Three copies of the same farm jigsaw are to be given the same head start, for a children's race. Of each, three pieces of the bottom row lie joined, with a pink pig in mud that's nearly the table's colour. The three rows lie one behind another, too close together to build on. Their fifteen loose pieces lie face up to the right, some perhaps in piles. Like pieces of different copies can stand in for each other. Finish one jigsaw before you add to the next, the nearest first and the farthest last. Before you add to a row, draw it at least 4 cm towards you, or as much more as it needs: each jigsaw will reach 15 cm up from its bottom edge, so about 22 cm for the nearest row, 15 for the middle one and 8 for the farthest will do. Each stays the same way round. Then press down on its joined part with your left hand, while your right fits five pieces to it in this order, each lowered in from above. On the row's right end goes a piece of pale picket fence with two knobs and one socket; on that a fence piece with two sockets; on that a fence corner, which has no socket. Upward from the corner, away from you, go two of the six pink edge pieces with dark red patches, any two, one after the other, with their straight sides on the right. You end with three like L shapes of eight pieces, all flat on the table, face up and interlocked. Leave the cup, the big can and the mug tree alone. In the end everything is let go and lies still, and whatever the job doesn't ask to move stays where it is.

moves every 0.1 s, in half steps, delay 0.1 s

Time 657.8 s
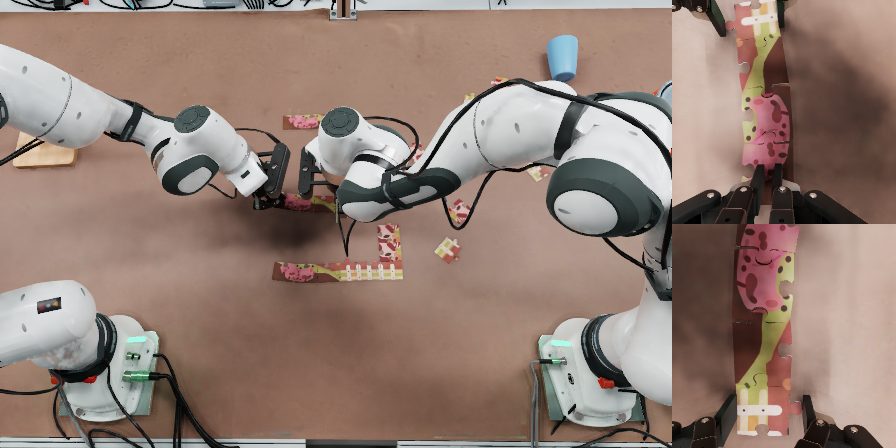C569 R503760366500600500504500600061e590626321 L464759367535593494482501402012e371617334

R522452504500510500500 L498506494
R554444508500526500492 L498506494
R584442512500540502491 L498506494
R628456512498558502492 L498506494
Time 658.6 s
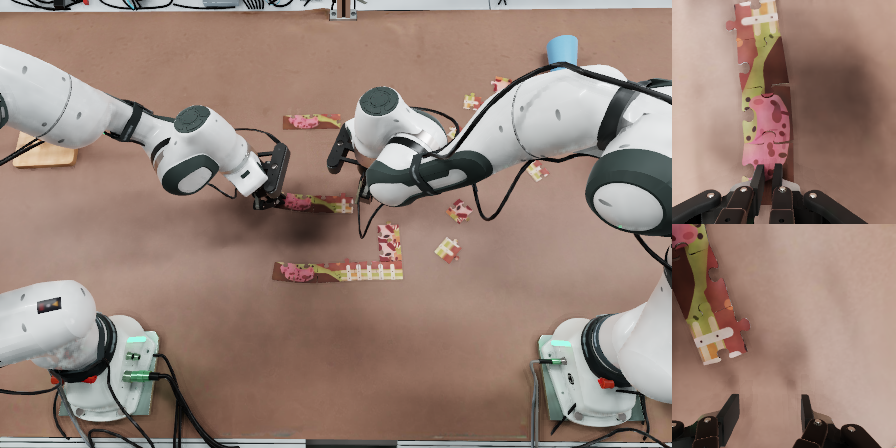C569 R525754373502600499539500592056e599616318 L464759367535593494482501402012e371617334

R644486498502568504500 L498506494
R604492492502552504500 L498506494
R574500490502540504500 L498506494
R540506488502526504500 L498506494
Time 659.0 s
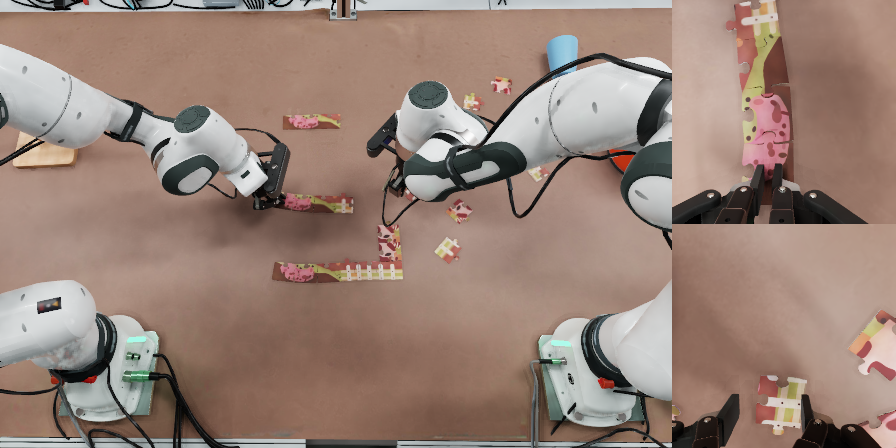C569 R545755375502600499564500577056e606610315 L464759367535593494482501402012e371617334

R520510486502516506500 L498506494
R510508488502512506500 L498506494
R506506490502510506500 L498506494
R506504492502510504500 L498506494
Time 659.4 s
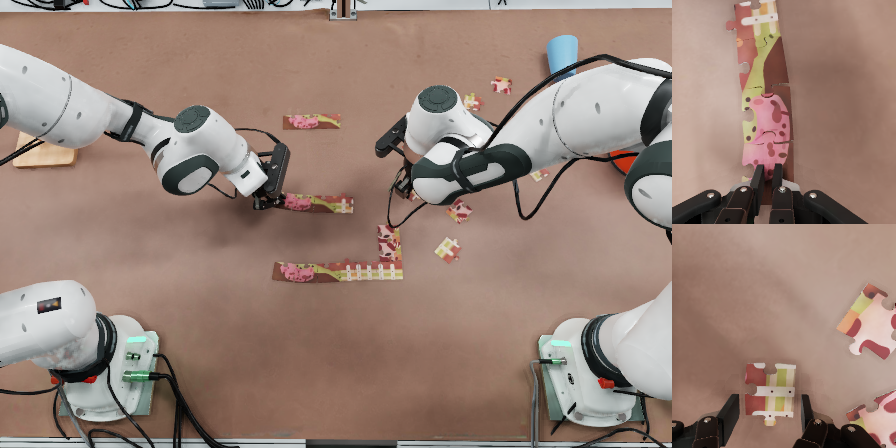C569 R548756374502600499568499573056e607609315 L464759367535593494482501402012e371617334

R504502494502508504500 L498506494
R504500496502508504500 L498506494
R504500496502508504500 L498506494
R504500496502508504500 L498506494
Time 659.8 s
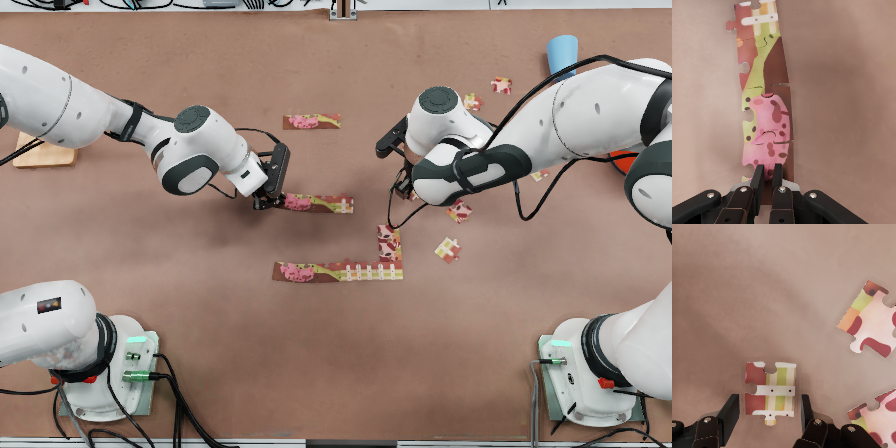C569 R548757374502600499569499573056e607609315 L464759367535593494482501402012e371617334

R504500494502506504500 L498506494
R504498496 L498506494
R504496496 L498506494
R502494498 L498506494
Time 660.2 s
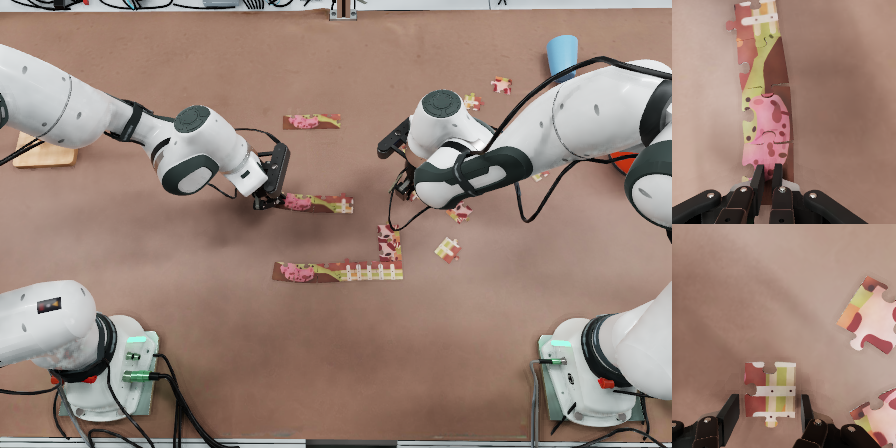C569 R549758374500600500571500571056e607609315 L464759367535593494482501402012e371617334

R500492498 L498506494
R498492498 L498506494
R498492496 L498506494
R500494496 L498506494
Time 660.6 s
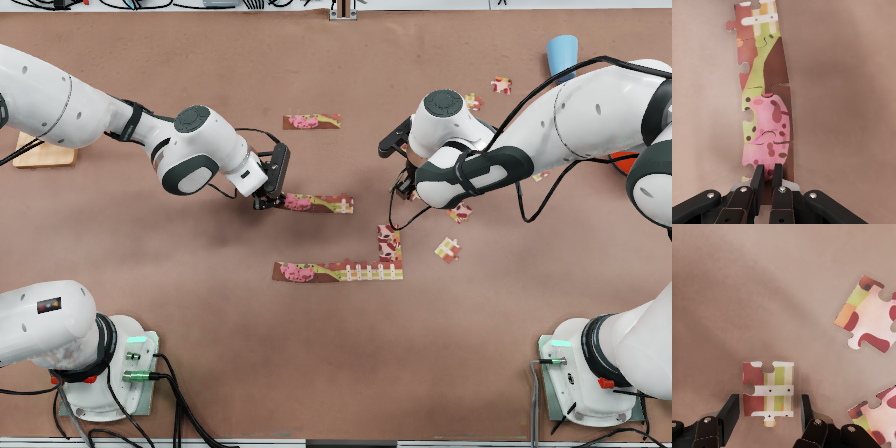C569 R549757374500600500571500570056e608609315 L464759367535593494482501402012e371617334

R502498496 L498506494
L498506494
L498506494
L498506494
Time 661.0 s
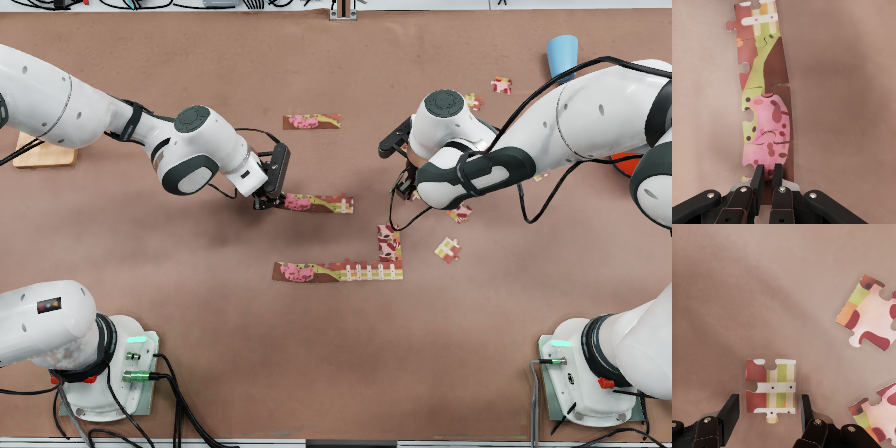C569 R549757373500600500571500570056e608608314 L464759367535593494482501402012e371617334

L498506494
L498506494
R498504500 L498506494
R498508500 L498506494
R498512498 L498506494
R498516498 L498506494
R498518500 L498506494
R496518502 L498506494
R496518502 L498506494
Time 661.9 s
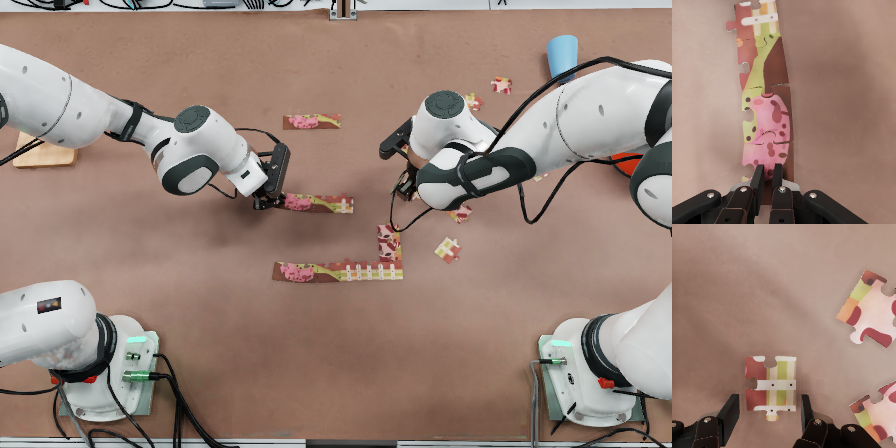C569 R549757373500600500571500570056e608608314 L464759367535593494482501402012e371617334

R494520504 L498506494
R494518504 L498506494
R494518506 L498506494
R494516506 L498506494
R494516506 L498506494
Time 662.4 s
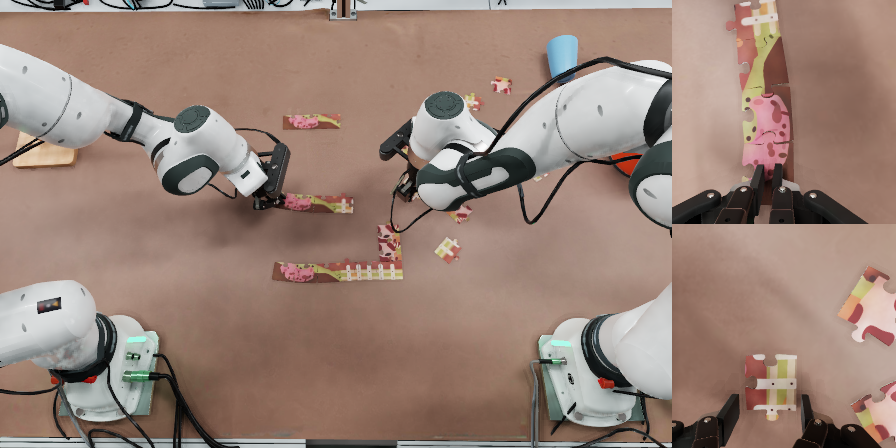C569 R549758372500600499571500570056e608608315 L464759367535593494482501402012e371617334

R494514506 L498506494
R494510506 L498506494
R496506508 L498506494
R496500508 L498506494
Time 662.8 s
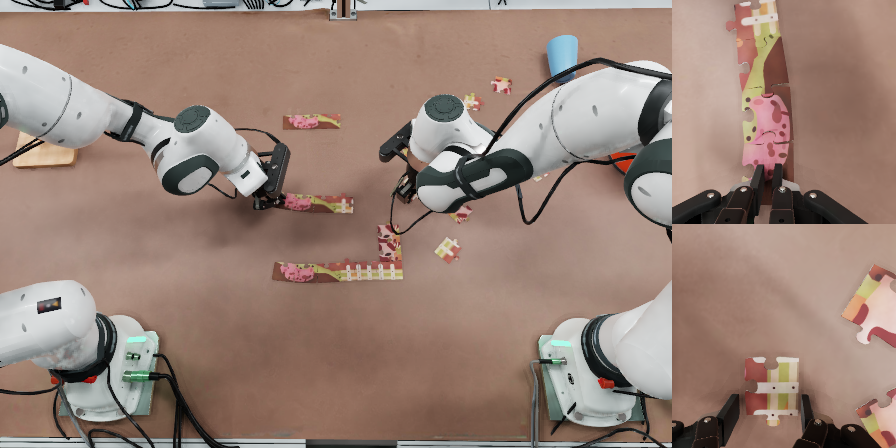C569 R549760372500600499571501570056e607609316 L464759367535593494482501402012e371617334

R496498508 L498506494
R498498506 L498506494
R500498504 L498506494
L498506494
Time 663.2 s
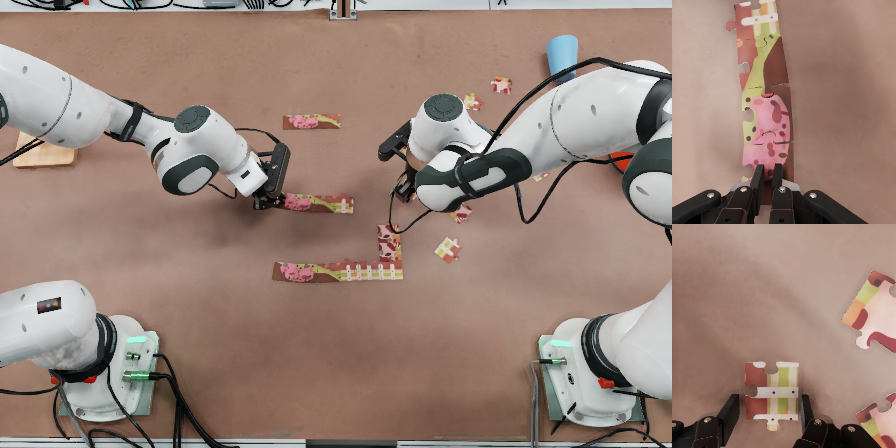C569 R548760373499600500571501570056e607610316 L464759367535593494482501402012e371617334

L498506494
L498506494
L498506494
L498506494
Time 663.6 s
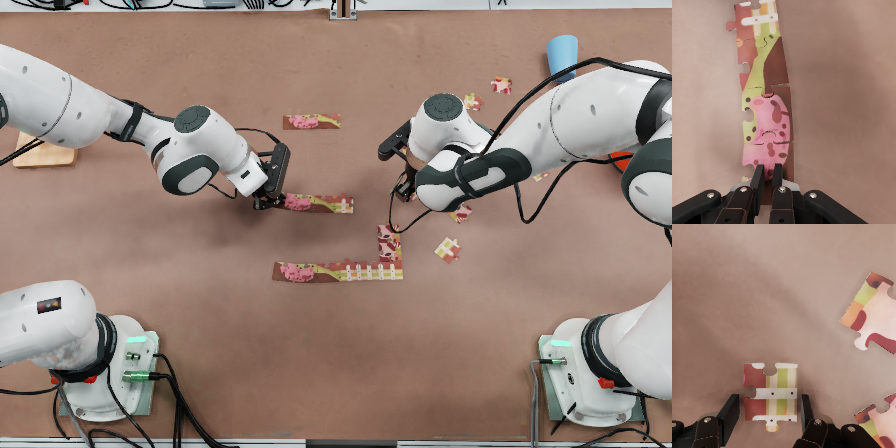C569 R548760373499600500571500570056e607610316 L464759367535593494482501402012e371617334

L498506494
L498506494
L498506494
R500500500500500500477 L498506494
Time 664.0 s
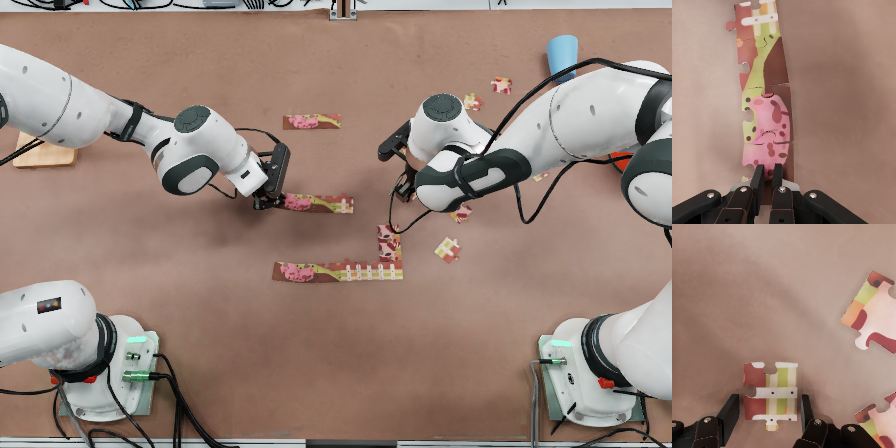C569 R549760373500600500571500570056e607610316 L464759367535593494482501402012e371617334

R500500500500500500477 L498506494
R500500500500500500478 L498506494
R500500500500500500489 L498506494
R500500500500500500489 L498506494
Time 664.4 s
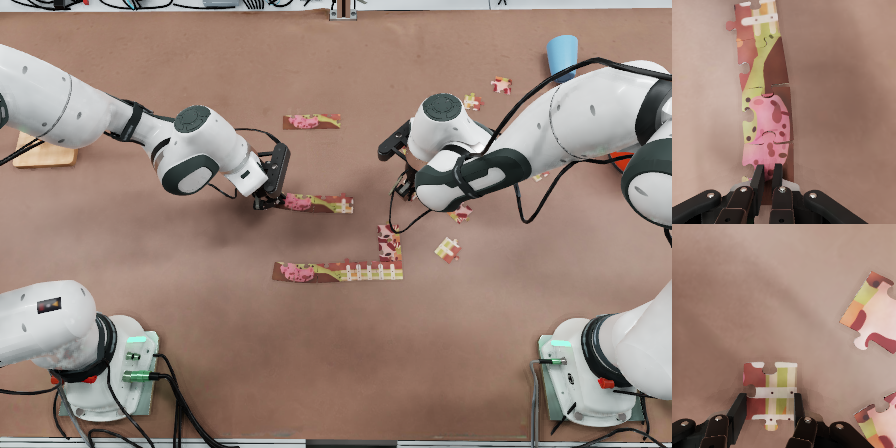C569 R549759373500600500571500570044e607610316 L464759367535593494482501402012e371617334

R500500500500500500489 L498506494
L498506494
L498506494
L498506494
L498506494
L498506494
L498506494
L498506494
L498506494
L498506494
L498506494
L498506494
L498506494
L498506494
L498506494
L498506494
L498506494
L498506494
R500494500 L498506494
R500486500 L498506494
R496476498500508500490 L498506494
R494466496500514500490 L498506494
R484460492500532500490 L496506494
R476458486500548500490 L496506494
R464464482500570502490 L496506494
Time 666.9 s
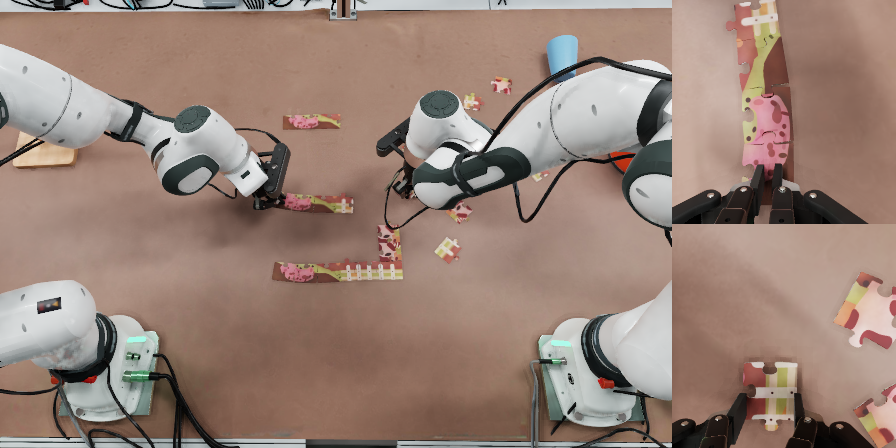C569 R547757374501600500578499563044e607609315 L464759367535593494482501402012e371617334

R456472478500586502490 L496506494
R450480474498596504490 L496506494
R448486474498602504490 L496506494
R446488476498604504490 L496506494
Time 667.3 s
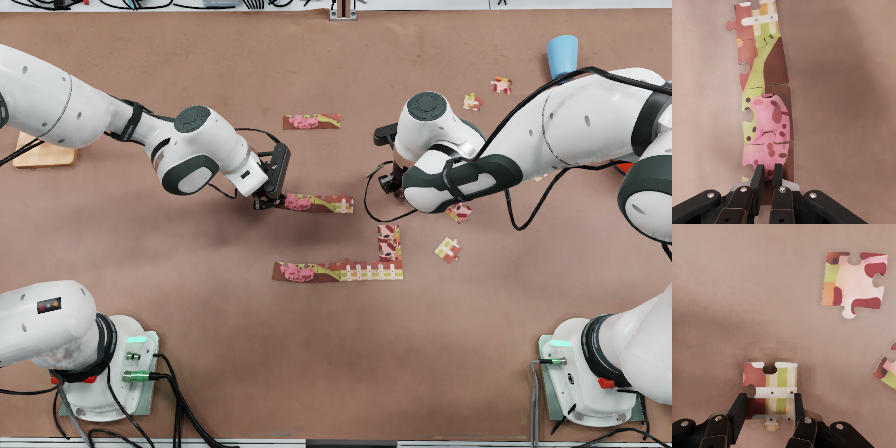C569 R541755371501600502597498525044e603609312 L464759367535593494482501402012e371617334

R446492478496604504490 L496506494
R444496480496604504490 L496506494
R444500482496604504490 L496506494
R444502484496604504490 L496506494
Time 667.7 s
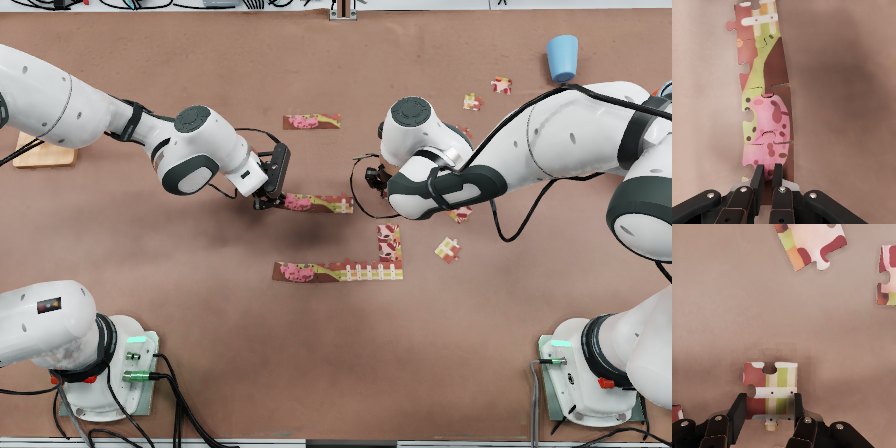C569 R533753368502600502596499472044e599609308 L464759367535593494482501402012e371617334

R442504484496604504490 L496506494
R442504484496604504490 L496506494
R442504484498604504490 L496506494
R442504484498604504490 L496506494
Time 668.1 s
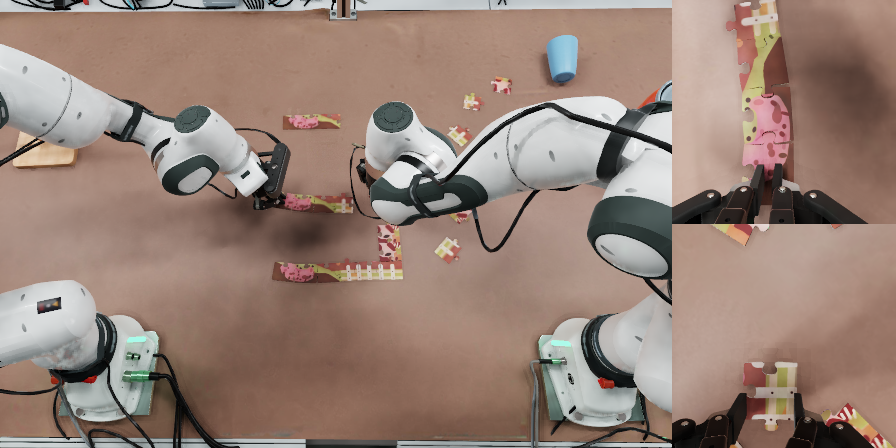C569 R525753366502600501568500426044e593611305 L464759367535593494482501402012e371617334

R442504484498602504490 L496506494
R446504486496592504490 L496506494
R452504488496582504490 L496506494
R464506492496562504490 L496506494
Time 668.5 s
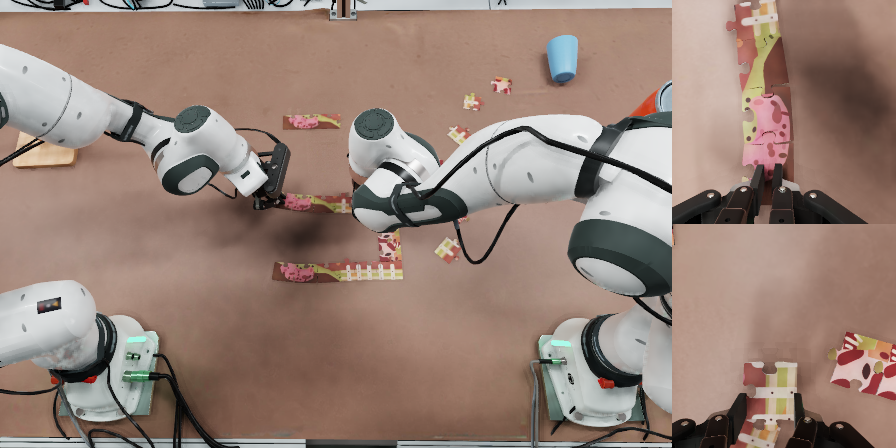C569 R518753363502600502523501403044e588614301 L464759367535593494482501402012e371617334

R474506496496544504490 L496506494
R484512498496526504490 L496506494
R492514500496516504490 L496506494
R494518500496510504490 L496506494
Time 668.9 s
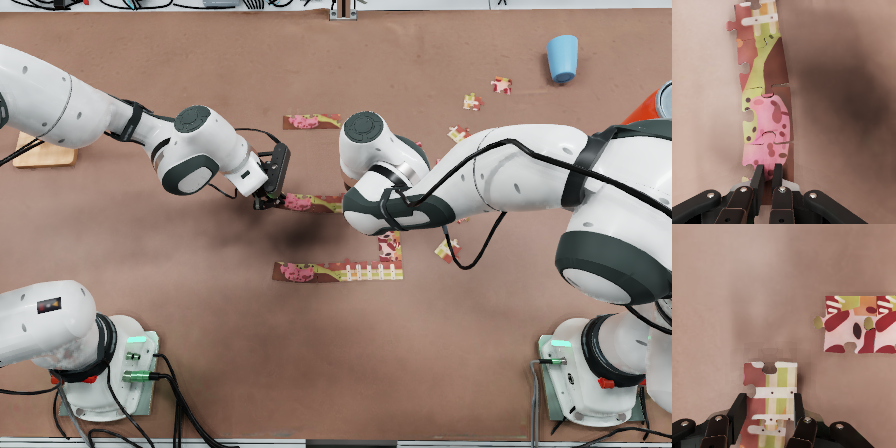C569 R514754362502600502502502400044e585615300 L464759367535593494482501402012e371617334

R494518498496506504490 L496506494
R492516498496504506490 L496506494
R492512498496504506490 L496506494
R490508500496504506490 L496506494
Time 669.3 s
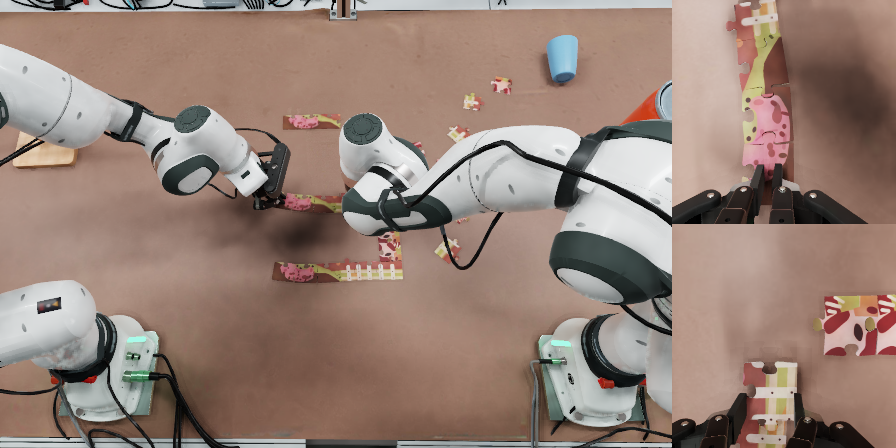C569 R515756362503600501500501400044e584617301 L464759367535593494482501402012e371617334

R490506500498504506490 L496506494
R490504500498502506490 L496506494
R490504500498502506490 L496506494
R490504500498502506490 L496506494
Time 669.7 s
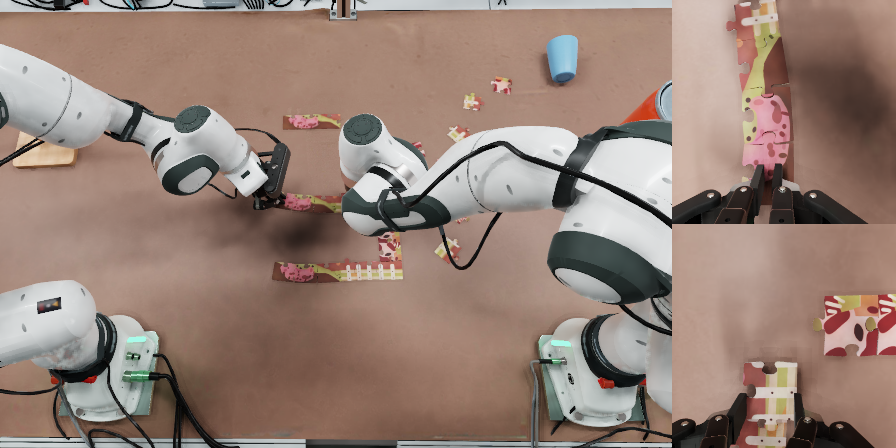C569 R515757362503600501500501400044e584617301 L464759367535593494482501402012e371617334

R492502500498502506490 L496506494
R494502500 L496506494
L496506494
L496506494
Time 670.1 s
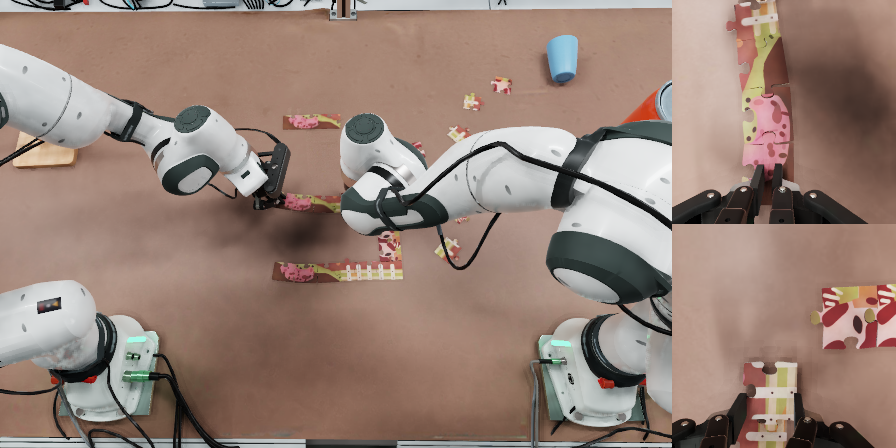C569 R513757362500600500498500400044e584617301 L464759367535593494482501402012e371617334

L496506494
L496506494
L496506494
L496506494
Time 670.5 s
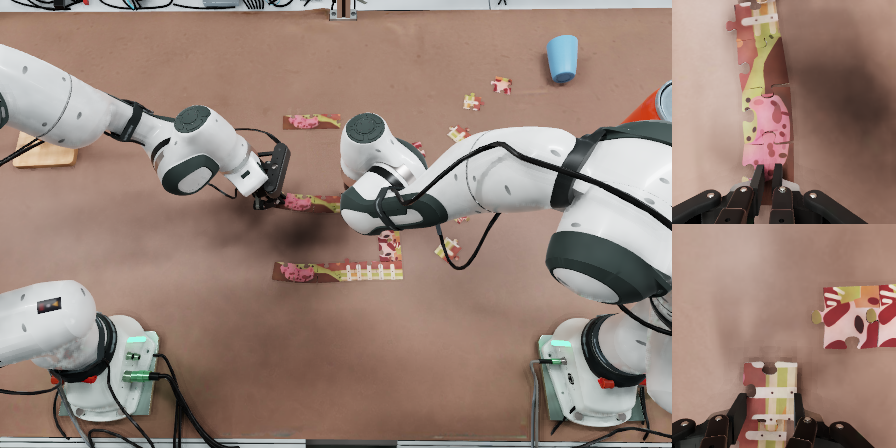C569 R513757362500600500499500400044e584617301 L464759367535593494482501402012e371617334

R502504502 L496506494
R502506504 L496506494
R502510506 L496506494
R500512508 L496506494
R500512508 L496506494
R498510508 L496506494
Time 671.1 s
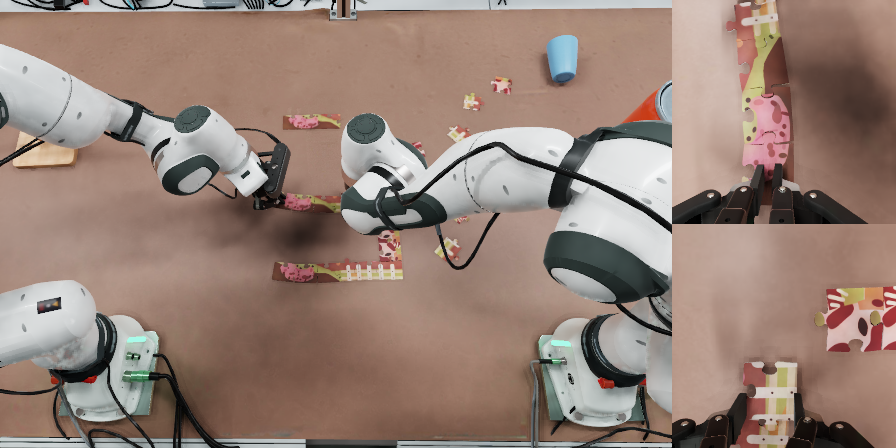C569 R514758363500600500499500400044e583618301 L464759367535593494482501402012e371617334

R498506506 L496506494
R498504506 L496506494
R498502504 L496506494
R500502504 L496506494
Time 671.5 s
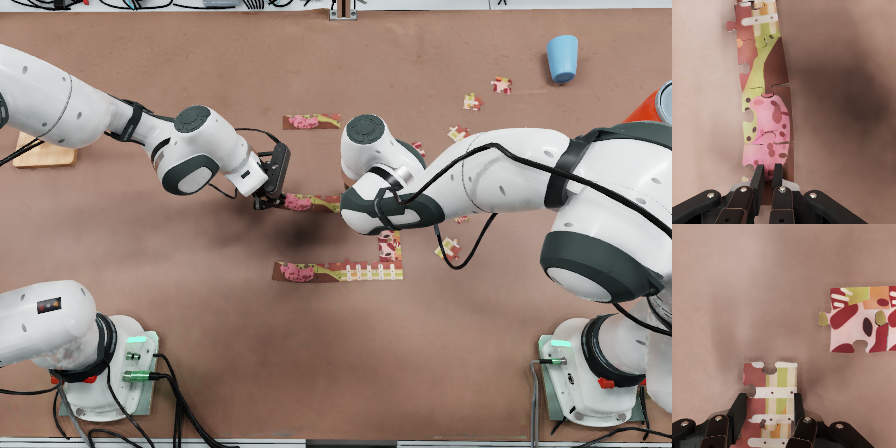C569 R514759363500600500499500400044e583618301 L464759367535593494482501402012e371617334

L496506494
L496506494
L496506494
L496506494
L496506494
L496506494
L496506494
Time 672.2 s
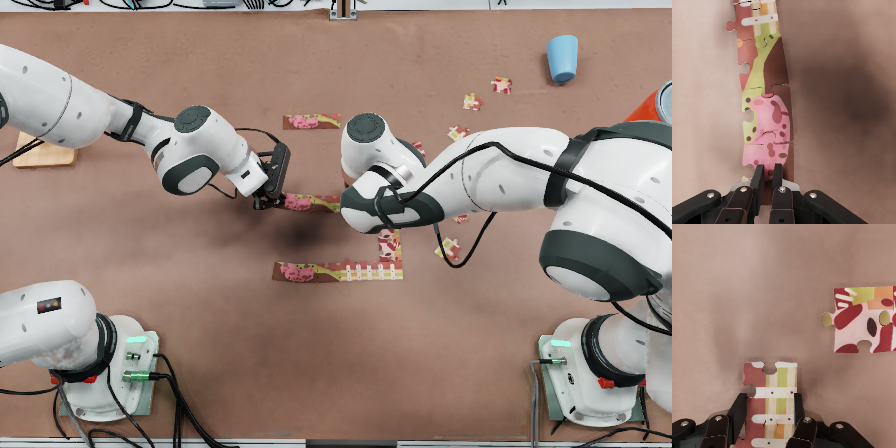C569 R514759364500600500499500400044e583619302 L465759367536593494482501402012e371617335

L496506494
L496506494
L496506494
R498496498 L496506494
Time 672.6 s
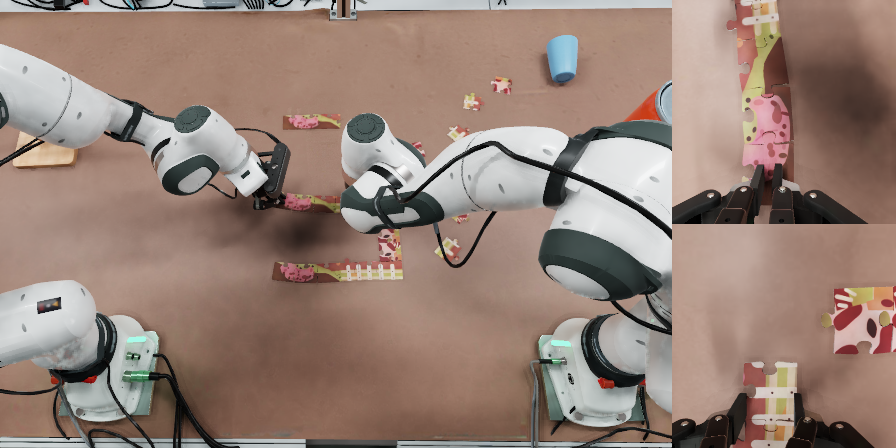C569 R514759364500600500499500400044e583619302 L465759367536593494482501402012e371617335

L496506494
L496506494
L496506494
L496506494
L496506494
R502500500500498500514 L496506494
R502504500500498500505 L496506494
R502504500500500500505 L496506494
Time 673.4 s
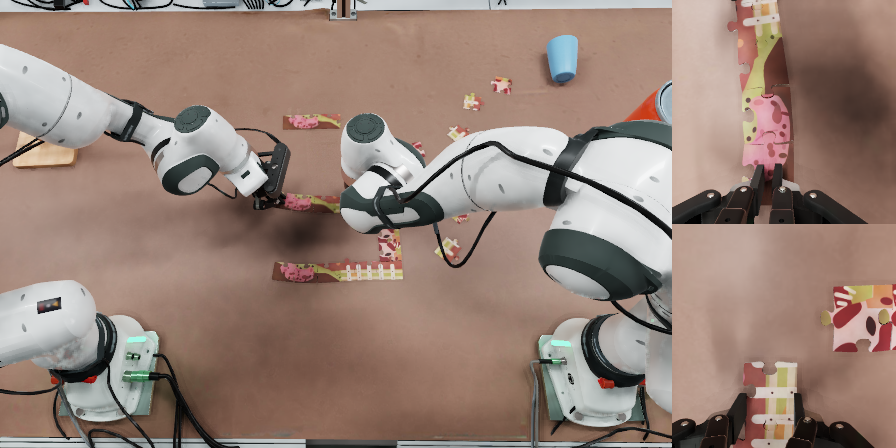C569 R513759364500600500499500400048e583619302 L465759367536593494482501402012e371617335

L496506494
R500504502 L496506494
R500504502 L496506494
R500504504 L496506494
